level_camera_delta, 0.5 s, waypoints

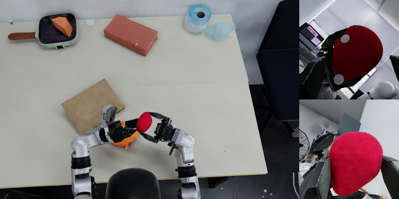R -19 735 278, -78 -61 13, 39 -31 87, 57. L -40 743 272, 89 -45 8, -30 -72 -62, 82. Camera 983, -1 90 44, 100 1 0

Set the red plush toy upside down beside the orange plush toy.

R500500500500500500460 L514493503500500500500
